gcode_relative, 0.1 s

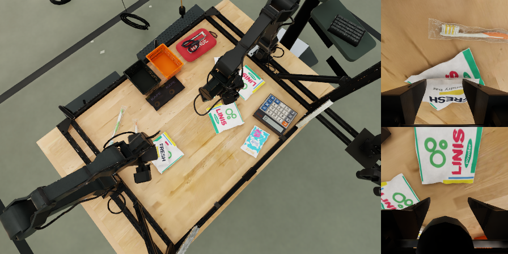R -17 -141 62, -1 -2 -100, 38 92 -2, 77. L -17 281 62, -6 -23 -97, 86 -50 6, 52. Camera -198 199 888, 18 -17 -97, -67 -74 0

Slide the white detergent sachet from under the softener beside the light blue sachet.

T1 G91 G1 X-1.1 Y0.8 Z-7.6 A0.1 B0.1 C0.4 S77.8
T2 G91 G1 X0.0 Y0.0 Z0.0 A0.0 B0.0 C0.0 S52.0
